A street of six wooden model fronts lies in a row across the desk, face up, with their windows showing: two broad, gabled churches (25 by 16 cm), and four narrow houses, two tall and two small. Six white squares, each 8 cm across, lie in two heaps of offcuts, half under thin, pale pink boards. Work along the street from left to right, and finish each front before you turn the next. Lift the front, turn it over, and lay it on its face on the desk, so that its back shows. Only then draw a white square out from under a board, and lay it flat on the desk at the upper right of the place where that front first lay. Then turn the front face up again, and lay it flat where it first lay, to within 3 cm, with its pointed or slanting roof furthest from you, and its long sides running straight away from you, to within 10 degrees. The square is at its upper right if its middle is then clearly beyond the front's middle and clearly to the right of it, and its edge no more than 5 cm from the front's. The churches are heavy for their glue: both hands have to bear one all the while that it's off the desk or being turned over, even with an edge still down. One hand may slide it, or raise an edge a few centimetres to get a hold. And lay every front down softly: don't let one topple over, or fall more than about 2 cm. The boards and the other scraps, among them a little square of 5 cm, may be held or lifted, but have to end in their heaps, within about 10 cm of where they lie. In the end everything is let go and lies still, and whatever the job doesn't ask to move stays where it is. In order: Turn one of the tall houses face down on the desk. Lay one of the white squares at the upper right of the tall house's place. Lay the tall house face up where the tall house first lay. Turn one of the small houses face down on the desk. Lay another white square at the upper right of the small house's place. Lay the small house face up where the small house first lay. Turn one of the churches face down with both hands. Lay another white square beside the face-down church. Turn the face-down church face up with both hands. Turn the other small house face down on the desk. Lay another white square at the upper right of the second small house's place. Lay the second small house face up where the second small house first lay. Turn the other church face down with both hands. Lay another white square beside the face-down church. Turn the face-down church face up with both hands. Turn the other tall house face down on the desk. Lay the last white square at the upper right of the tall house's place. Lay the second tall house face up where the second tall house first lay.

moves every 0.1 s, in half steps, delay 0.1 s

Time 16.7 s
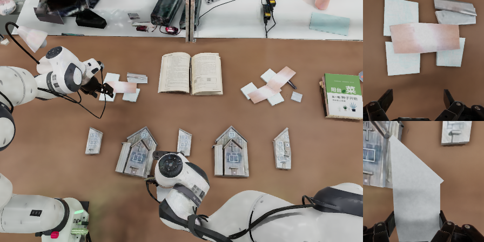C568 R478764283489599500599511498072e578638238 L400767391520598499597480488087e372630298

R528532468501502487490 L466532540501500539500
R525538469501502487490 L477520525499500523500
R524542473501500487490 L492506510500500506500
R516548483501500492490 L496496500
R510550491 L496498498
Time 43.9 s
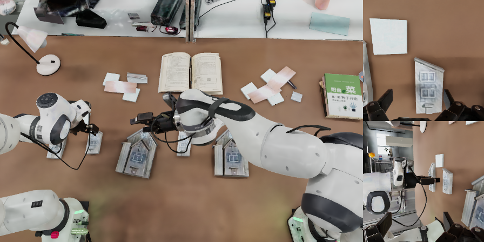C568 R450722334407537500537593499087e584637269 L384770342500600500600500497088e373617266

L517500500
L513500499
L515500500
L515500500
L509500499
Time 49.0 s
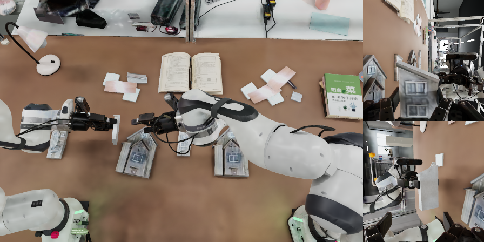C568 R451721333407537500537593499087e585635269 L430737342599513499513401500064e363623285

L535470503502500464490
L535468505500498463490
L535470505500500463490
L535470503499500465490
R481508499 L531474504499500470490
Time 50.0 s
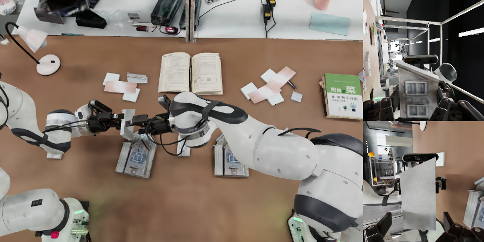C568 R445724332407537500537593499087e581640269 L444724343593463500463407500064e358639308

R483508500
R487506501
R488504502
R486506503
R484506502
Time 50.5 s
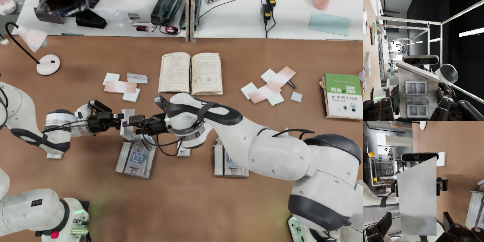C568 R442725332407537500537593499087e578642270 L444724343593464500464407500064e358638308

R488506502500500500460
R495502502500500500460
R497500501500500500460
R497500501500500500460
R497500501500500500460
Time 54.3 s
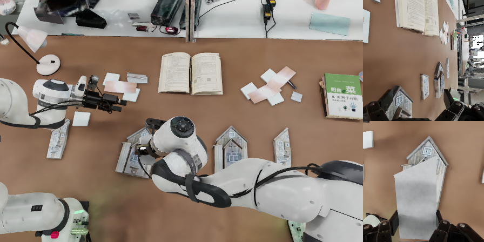C568 R461743308460592500592540501062e579636252 L433748368587550500550414491087e368625290

R527532461500500485490 L492528536502502538500
R526530463500500485490 L494528536502502538500
R526528463501502487490 L492532536502502538500
R527530461501502487490 L491534537501502539500
R526530463501500487490 L491532539501502539500
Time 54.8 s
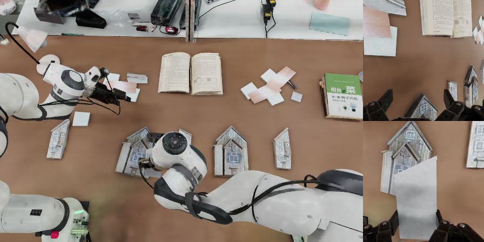C568 R467751297472596500596528500062e579636247 L431756377564577500576436487087e373626291

R526530463499500487490 L491530539499502539500
R526528463499500487490 L489530539499502539500
R526530463502500486490 L488530540501504539500
R524530462502502486490 L489530539501504539500
R524530462501502487490 L489530539499502539500
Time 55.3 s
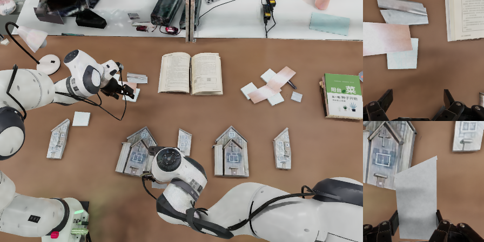C568 R473760286484599500599516501062e578637243 L429764387534594500593467484087e380630297

R526530463501500487490 L488530540499502539500
R527530466501500487490 L488528540499502539500
R525534465501500487490 L488528540501502539500
R521538470500500489490 L492516525501500524500
R519542473500502489490 L494504509499500508500
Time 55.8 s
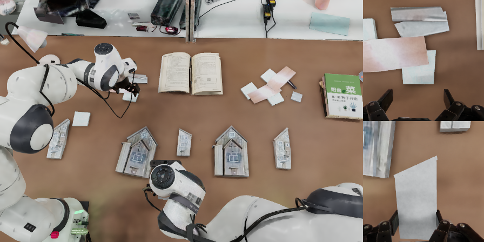C568 R479768276496600500600504501062e576640238 L427772396501600500598499481087e390638304

R512546481499502493490 L492496499
R506550490 L494496500
R502546496
R500540500
R498526499
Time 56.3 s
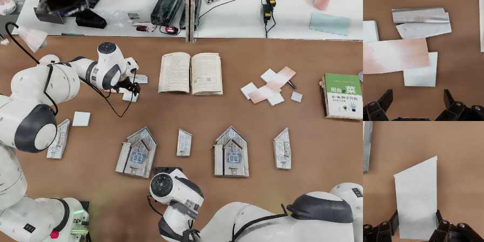C568 R482781273500600500600500500062e571645236 L427772397500600500598500481087e392639305

R498520499
R500514500
R500512500
R500506500
hold
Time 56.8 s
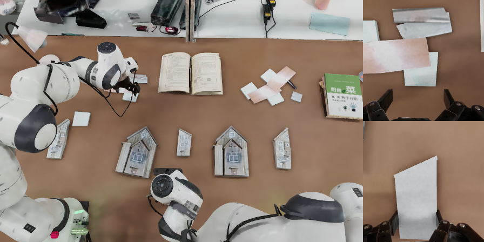C568 R481785273500600500600500500062e569647236 L426772397499600500598500481087e391639305

R500502500501500498525
R501500498501500498525
R500500500500500500525
R502500501500500500519
R502476501500500500510
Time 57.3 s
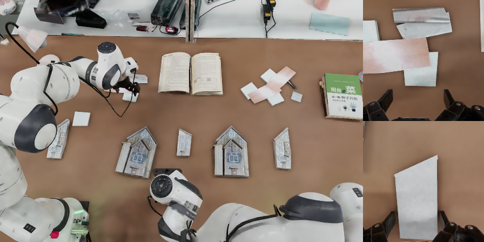C568 R481785273500600500600500500081e569647236 L426772397499600500598500481087e391639305

R501456498
R503448499
R506474500
R504486502
R502484501
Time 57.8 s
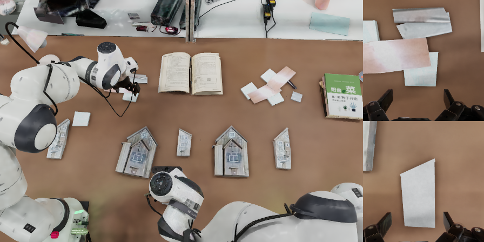C568 R481777273500600500600500501087e572643236 L426771397499600500598500481087e391639305

R500476500
R503480499
R504486502
R502486501
R502484501
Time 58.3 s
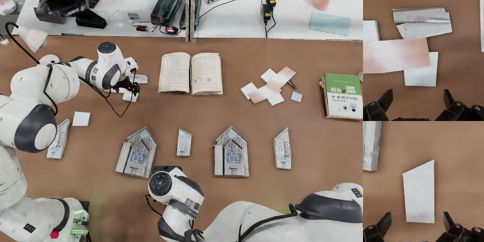C568 R481773273500600500600500501087e574641236 L426771397499600500598500481087e391639305

R503484499
R503490499
R503496499
R504500502
hold
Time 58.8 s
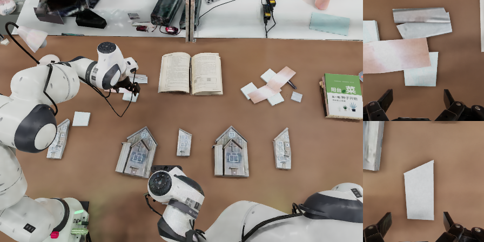C568 R481771273500600500600500501087e575640236 L426771397499600500598500481087e391639305

hold
hold
hold
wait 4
L500522500
L501546503
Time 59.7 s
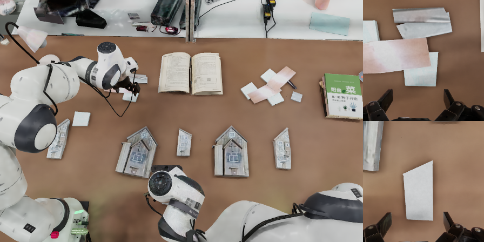C568 R482771273500600500600500500087e575640236 L426772397499600499598500481087e392639305

L503560503503502499500
L502556505
L501536503
L501526503
L504520502
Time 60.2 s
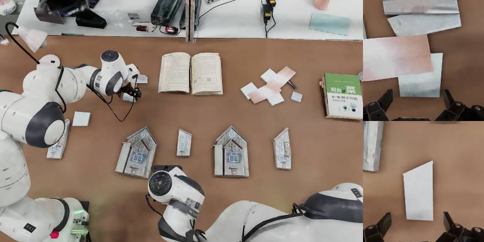C568 R482771273500600500600500500087e575640236 L426784397500600500598501480087e393644309

L504516502
L501510503
L501506503
L501502503500500500460
L504504502500500500460
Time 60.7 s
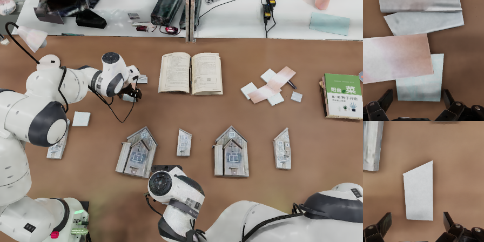C568 R482771273500600500600500500087e575640236 L426786397500600500598500480086e394646311

L502504501500500500460
L502504501500500500460
L502496501488500502460
L500488500477500504460
L500476500467500506490
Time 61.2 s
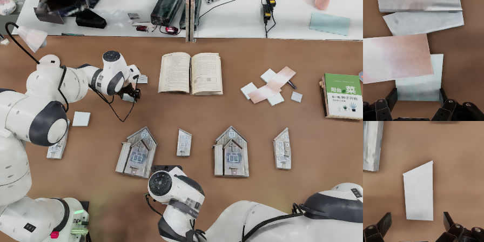C568 R482771273500600500600500500087e575640236 L426785396499600495598500480073e394647312

L502472501465500507490
L502472494462500508490
L501476492463500507490
L496480479467500506490
L493480469470500505490
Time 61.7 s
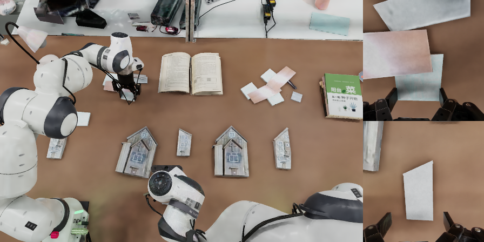C568 R482771273500600500600500500087e575640236 L426780394492593463598500480073e394658319

L494486457483500504490
L493494454
L492496467
L492482471
L493474474
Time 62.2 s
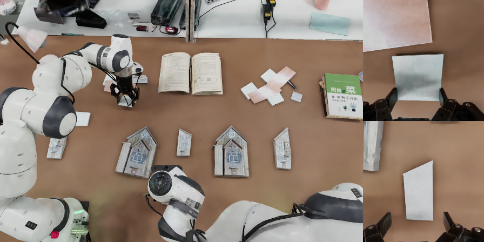C568 R482771273500600500600500500087e575640236 L424778384491588453598500480073e394657319

L493456474
L497442486
L497462497
L497488497
L496506498
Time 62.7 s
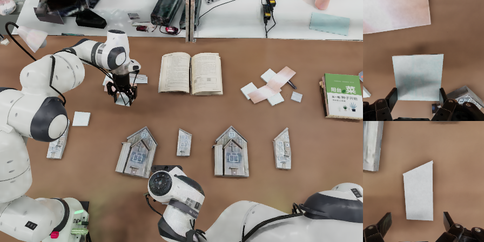C568 R482771273500600500600500500087e575640236 L423768380491588454598500480073e392649314

hold
L499494502
L498496499
hold
hold
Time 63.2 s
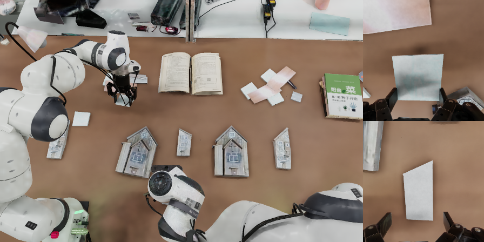C568 R482771273500600500600500500087e575640236 L423769380490588454598500480073e392648313

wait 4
L490504481512498498490
L478506463522494498490
L471506445527492498490
L471506449527494498490
L473512455525494497490
L474512453525492497490
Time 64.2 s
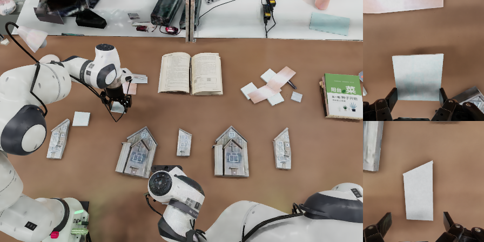C568 R482771273500600500600500500087e575640236 L418770371494596471599502486073e387634300

L473508455526492495490
L473508455527492496490
L473516455525492497490
L476524458523494496490
L483538472516496498490
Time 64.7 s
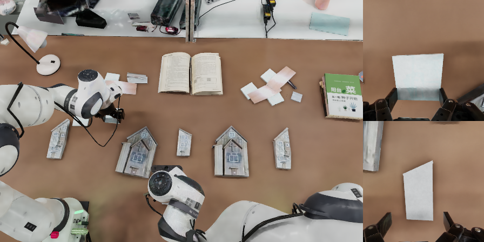C568 R482771273500600500600500500087e575640236 L411773358499600493600501493073e381624286

L488546482512496498490
L496544498
L498540504
L500528506
L500522506
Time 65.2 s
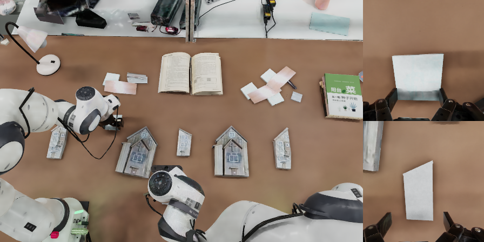C568 R482771273500600500600500500087e575640236 L409783355500600500600500495073e383626289

L500516504
L500512504
L500506504
L500504504
L499504502500500500514
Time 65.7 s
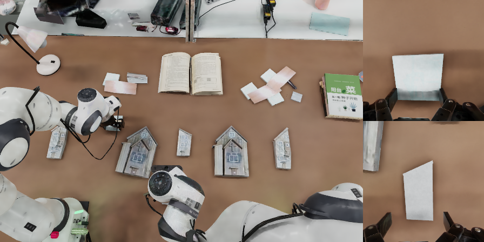C568 R482771273500600500600500500087e575640236 L409786355500600500600500495073e384627291

L499504502500500500514
L499504502500500500514
L500502504500500500508
L500456504
L499410502
